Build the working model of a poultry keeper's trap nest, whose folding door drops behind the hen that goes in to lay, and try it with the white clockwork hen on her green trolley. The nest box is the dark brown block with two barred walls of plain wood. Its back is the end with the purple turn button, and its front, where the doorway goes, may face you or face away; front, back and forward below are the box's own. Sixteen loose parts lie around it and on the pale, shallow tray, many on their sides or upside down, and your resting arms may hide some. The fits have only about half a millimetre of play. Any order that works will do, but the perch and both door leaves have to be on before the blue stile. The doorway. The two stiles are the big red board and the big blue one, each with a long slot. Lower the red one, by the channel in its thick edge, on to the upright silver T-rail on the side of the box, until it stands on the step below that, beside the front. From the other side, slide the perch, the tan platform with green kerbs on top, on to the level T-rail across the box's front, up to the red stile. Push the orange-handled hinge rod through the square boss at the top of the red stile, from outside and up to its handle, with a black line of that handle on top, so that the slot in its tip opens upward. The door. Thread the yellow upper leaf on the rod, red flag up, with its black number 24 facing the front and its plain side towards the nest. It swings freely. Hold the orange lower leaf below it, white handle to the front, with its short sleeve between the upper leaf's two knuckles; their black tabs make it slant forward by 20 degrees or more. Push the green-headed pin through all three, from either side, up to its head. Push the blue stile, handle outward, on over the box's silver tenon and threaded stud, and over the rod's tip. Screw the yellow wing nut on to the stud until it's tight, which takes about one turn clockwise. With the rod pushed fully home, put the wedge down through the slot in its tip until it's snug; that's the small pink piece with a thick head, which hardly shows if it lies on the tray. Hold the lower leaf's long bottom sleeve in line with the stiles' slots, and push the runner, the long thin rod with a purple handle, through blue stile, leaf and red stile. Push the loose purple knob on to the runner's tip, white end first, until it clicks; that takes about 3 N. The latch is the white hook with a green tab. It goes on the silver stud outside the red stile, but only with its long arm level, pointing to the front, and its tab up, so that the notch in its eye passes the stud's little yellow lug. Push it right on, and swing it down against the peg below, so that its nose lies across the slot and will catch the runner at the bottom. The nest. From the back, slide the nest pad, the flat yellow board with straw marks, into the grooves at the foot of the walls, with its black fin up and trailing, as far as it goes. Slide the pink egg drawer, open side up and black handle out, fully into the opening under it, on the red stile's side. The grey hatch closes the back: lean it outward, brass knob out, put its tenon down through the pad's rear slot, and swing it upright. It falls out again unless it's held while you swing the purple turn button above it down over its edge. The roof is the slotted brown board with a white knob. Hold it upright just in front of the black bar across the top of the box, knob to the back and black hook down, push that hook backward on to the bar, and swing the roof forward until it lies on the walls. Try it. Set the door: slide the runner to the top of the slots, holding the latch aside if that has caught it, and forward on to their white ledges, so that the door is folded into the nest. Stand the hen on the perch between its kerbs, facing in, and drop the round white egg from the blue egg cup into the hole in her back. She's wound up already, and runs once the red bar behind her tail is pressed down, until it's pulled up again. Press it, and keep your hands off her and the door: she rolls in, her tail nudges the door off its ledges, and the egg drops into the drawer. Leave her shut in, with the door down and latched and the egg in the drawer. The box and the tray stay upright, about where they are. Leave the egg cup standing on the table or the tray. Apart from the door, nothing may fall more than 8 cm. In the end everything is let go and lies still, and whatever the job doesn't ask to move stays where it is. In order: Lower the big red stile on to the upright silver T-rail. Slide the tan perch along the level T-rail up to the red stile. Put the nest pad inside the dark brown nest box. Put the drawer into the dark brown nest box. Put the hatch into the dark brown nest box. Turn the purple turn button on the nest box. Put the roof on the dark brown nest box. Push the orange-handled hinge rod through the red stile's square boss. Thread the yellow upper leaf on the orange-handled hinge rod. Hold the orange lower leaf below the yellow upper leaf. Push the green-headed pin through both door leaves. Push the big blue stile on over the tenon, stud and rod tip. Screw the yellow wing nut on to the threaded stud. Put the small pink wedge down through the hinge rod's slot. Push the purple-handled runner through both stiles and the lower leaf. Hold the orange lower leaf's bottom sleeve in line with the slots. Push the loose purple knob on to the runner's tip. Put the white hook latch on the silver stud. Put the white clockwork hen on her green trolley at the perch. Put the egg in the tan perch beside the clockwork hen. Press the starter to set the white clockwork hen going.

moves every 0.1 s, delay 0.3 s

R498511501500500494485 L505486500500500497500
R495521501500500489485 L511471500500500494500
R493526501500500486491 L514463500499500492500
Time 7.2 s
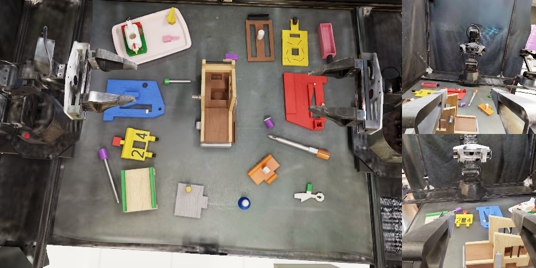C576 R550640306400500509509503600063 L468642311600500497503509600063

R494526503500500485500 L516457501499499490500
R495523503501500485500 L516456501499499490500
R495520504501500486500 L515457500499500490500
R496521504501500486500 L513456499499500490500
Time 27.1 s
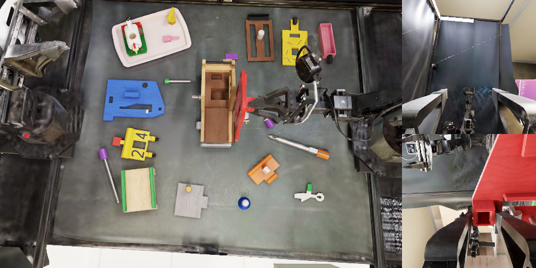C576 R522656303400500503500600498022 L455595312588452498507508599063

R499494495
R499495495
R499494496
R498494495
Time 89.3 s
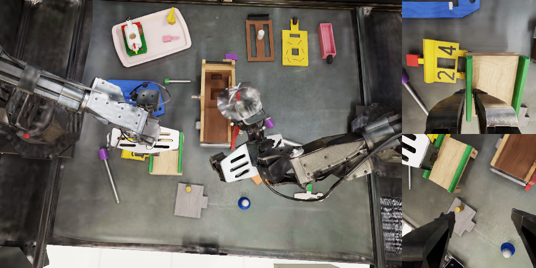C576 R512675281455584531586531542062 L469703290499600500400499503009

R520515502514505506500 L508499499
R519514503511502505500 L506499499
R517512505509501504500 L505499499
R516511505507500504500 L506499499
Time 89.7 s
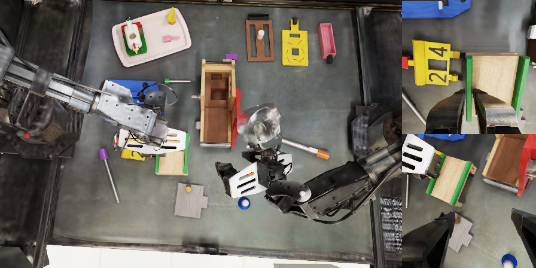C576 R517677280452573549587533537062 L472704289499600500400499503009

R513507504506500504500 L506499500
R511504504505500504500 L506499500
R510503503504500503500 L506498499
R510503504504500503500 L506498499
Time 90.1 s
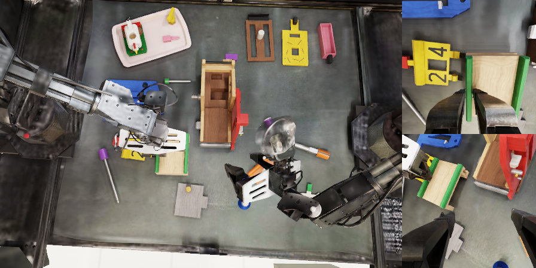C576 R521681280449566554586535538062 L472704289499600500400499503009

R510503504504500503500 L506499500
R510503504504500503500 L506499500
R508501504504500501500 L506498499
R505499504 L506499499
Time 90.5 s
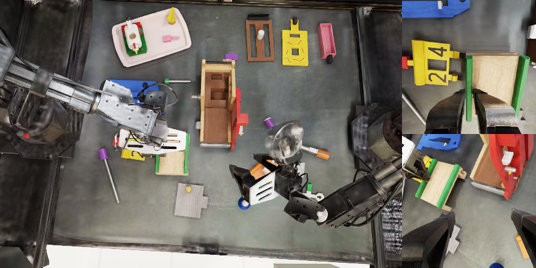C576 R523683280446563556584537539062 L472704289499600500400499503009

R504499505 L506499499
R503499505 L506498499
R503499505 L506498499
R504500504 L506498500
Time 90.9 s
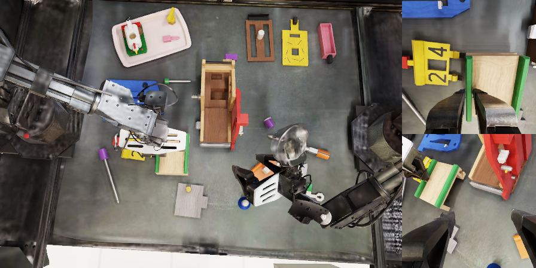C576 R525683280445561557584537540062 L472704289499600500400499503009

R503499505 L506498500
R503499504 L506498500
R503499504 L506498500
R503499504 L506498499
R504499504 L506498500
R503499504 L506498500
R503500503 L506498499
R502499503 L506498499
R503499503 L506498500
R503499503 L506498500
R503500503 L506498500
R502499503 L506498499
R502499503 L506499500
R502499502 L506498500
R502499503 L506498500
R502499502 L506498500
R502499502 L506498500
R502499503 L506498499
R503499503 L506498499
R502499502 L509500497500500499506
R502499503 L511501494
R502499503 L510501495
R503499503 L509501494
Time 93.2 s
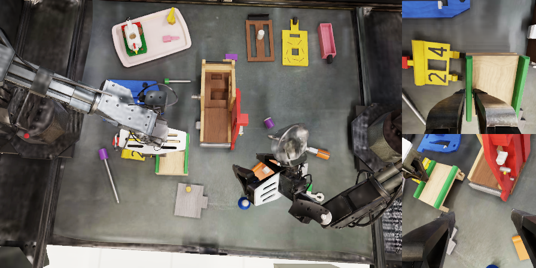C576 R525683280445561557584537541062 L472704289499600500400499503009

R502499502 L510501492
R502498502 L510501491
R502499502 L510501491499500498500
R502499502 L510502491
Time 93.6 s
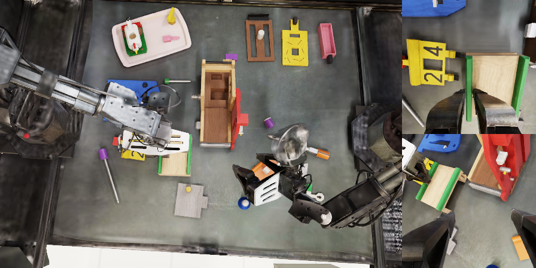C576 R525683280445561557584537541062 L474705288499600500400499504009

R502499502 L510501492
R502499502 L508500493
R502499502 L506499495
R502499503 L506499495
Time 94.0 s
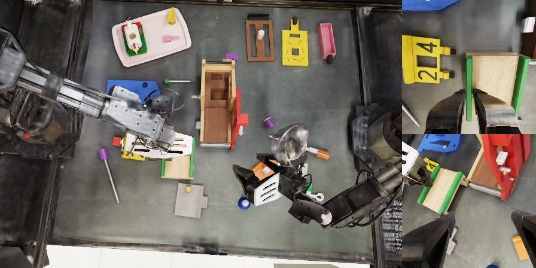C576 R525683280445561557584537541062 L476706287500600500400500504009

R502500502 L506498496
R502499502 L506498496
R502499502 L505499496
R502499502 L505498496
R502500502 L505498496
L505498496
R502500502 L505498497
R502500502 L505498496
R501500502 L505498496
L506498496
L505498496
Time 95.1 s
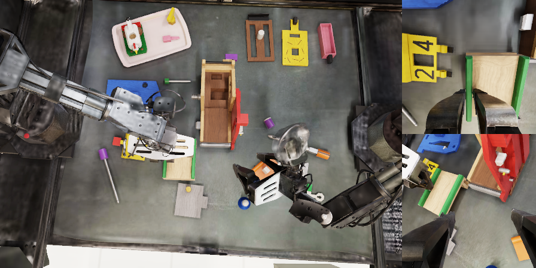C576 R525683281445561558584537541062 L476706286500600500400500504009

L505498496
L505498496
L505498497
L505498496
L505498497
L505498496
L505498497
L505498497
L505498497
L505498497
L505498497
L503499497
L503501497
L503503497
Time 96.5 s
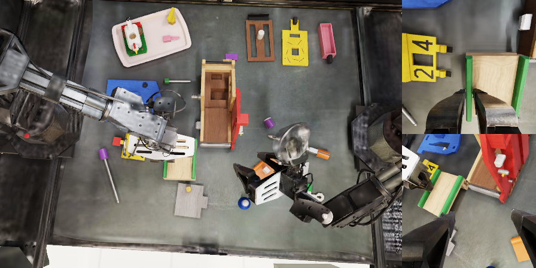C576 R525683281445560558584537541062 L477706286500600499400500504009

L503504496
L503505497
L502505497
L503505498
L501505498
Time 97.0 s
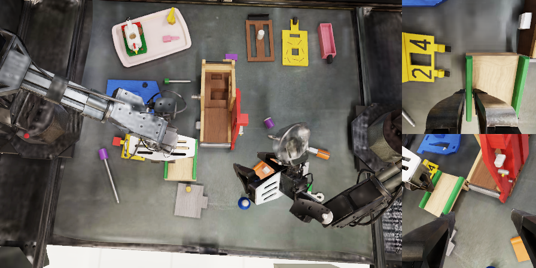C576 R525683281445560558584537541062 L477707286500600499400500504009

L500500500
hold
hold
hold
L500500499
L500499499500498500500
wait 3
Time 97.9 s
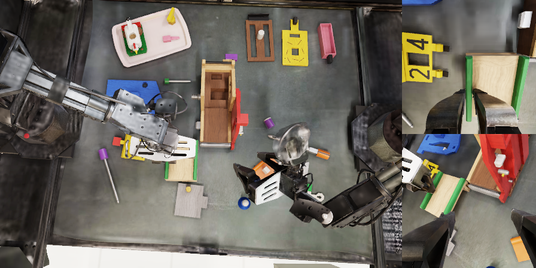C576 R525683281445560558584537541062 L478707286501600499400501503009

hold
hold
hold
L501500499
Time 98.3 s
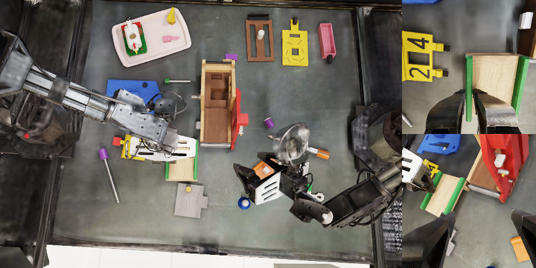C576 R525683281445560558584537541062 L478707286501600499400501502009

L503499499
L504500499
L506500499
L506500499
L506500499
L507500500
L507500500
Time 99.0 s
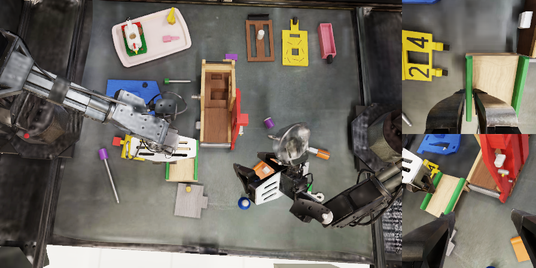C576 R525683281445560558584537541062 L478707285501600499400501502009

L507499500
L507499500
L508500500
L508500500
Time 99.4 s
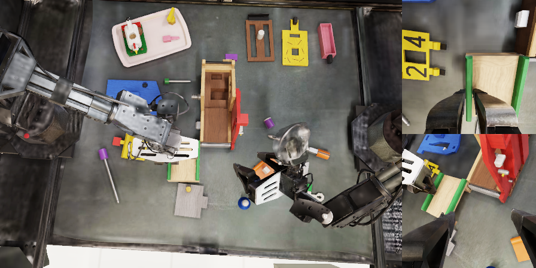C576 R525683281445560558584537541062 L479707285501600499400501502009

L506500501
L506499502
L505500501
L505500501
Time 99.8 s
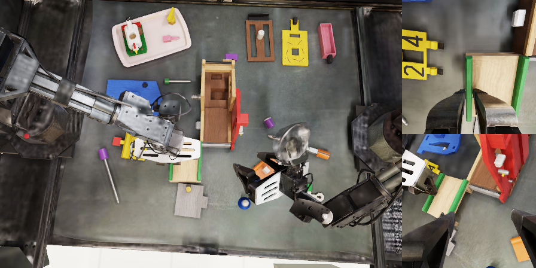C576 R525683281445560558584537541062 L480707285500600499400500502009

L505500501
L505500501
L505500501
L504499502
L503500501
L504499501
L504499501
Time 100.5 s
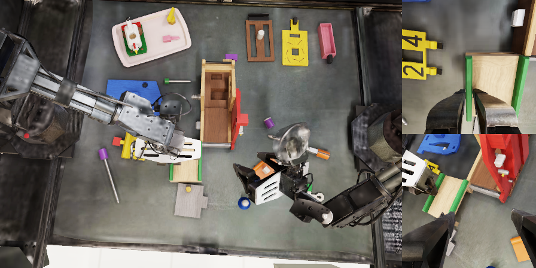C576 R525683281445560558584537541062 L481707285500600500400500502009

L503500501
L503499501
L503500501
L503500501
L503500501
L503500501
L503500501
L503500501
L503500501
L503500501
L504500501
L504500501
L504499502
L504500501
L505500500
L506499500
L506501500
L507500500
L506501500
L506500500
L505500500
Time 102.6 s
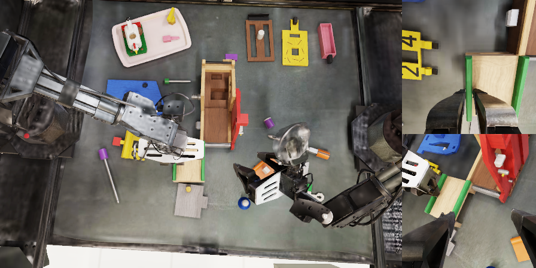C576 R525683281445560558584537541062 L483707285501600499400501502009

L506500500
L504500499
L502500500
hold
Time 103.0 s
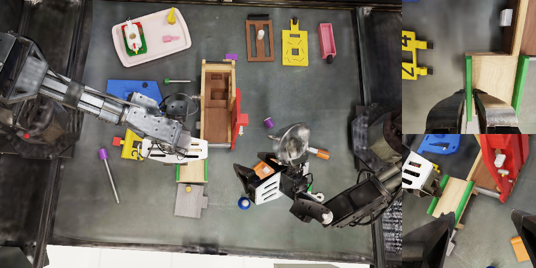C576 R525683281445560558584537541062 L485707284501600499400501502009

hold
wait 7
L500500501500500500514
L500501501500500501514
L500500501500500501510
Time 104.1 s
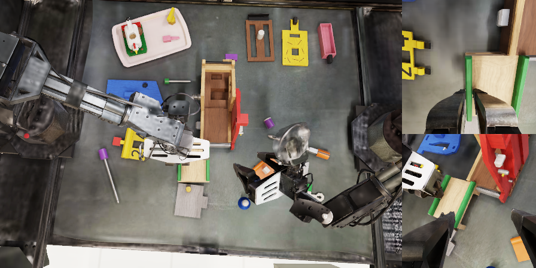C576 R525683281445560558584537541062 L485707284501600499400501502009

hold
hold
hold
hold
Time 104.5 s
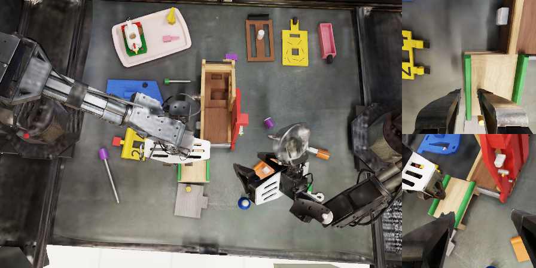C576 R525683281445560558584537541062 L486707284501600499400501502023

R514485502493501502500 L499490502
R527470507487502504500 L500478500
R537462509482502505500 L503467500499500496500
R541464509481502505500 L506460499498501491500
R543470509480501504500 L508460500497502486500
R544474508480500504500 L509463501496503482500
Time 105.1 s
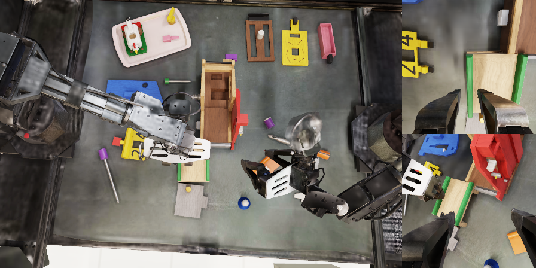C576 R532674283444565551583545534062 L485703284499600499400499502023

R542481507482499504500 L507476506498502480500
R540486506483498504500 L504487510499501480500
R528493504488499502500 L501496509500500486500
R528495502487498502500 L500497510500500485477
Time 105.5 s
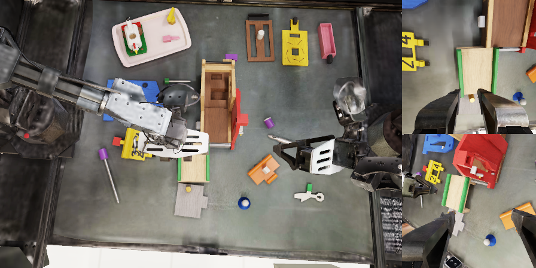C576 R547663286440572534580556521062 L489691285519598496402519505023

R533496502485497503500 L499499512500500483477
R524498502490497502500 L499499509500500487490
R524500500489496503500 L497498508499501486500
R529501499487495503500 L495499507499503483500
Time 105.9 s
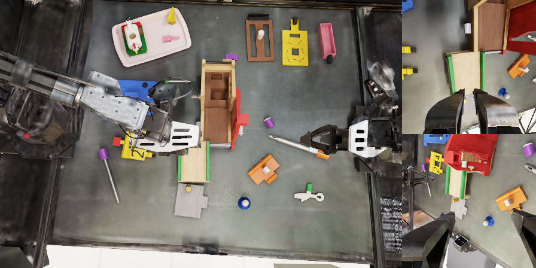C576 R559659288436574519576563512062 L490689288538593496408538505000

R521502499490497502500 L492496505497504480500
R508504498496499500500 L489496503497505480500
R501506498 L486497500496507481500
R499505498 L482498496495508481500
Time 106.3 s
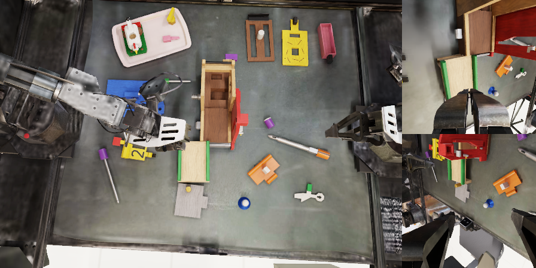C576 R568657289431572505572569504062 L489688290555583494417555507000

R499505498 L482509491494509484500
R498505497 L482519486493510488500
R498505498 L485531486493509491500
R498504497 L486541489494507494500
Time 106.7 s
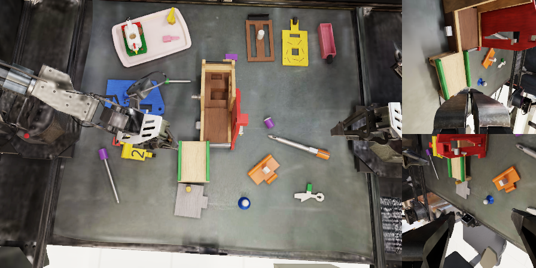C576 R569657289431572505572569503062 L484686288572568485433574510000

R498505498 L490533495496503497500
R498504497 L490531503498499496500
R498504497 L489531508500498496500
R498504497 L489528509500498496500
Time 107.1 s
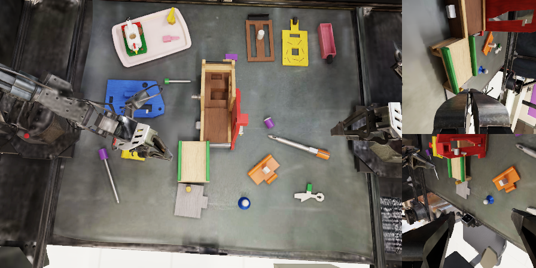C576 R569657289431572505572569503062 L481695283577558473442581510000

R498504498 L490523511502497496500
R498504498 L491519514503497497500
R498504498 L492516514503497497500
R498504498 L492514512503497498500
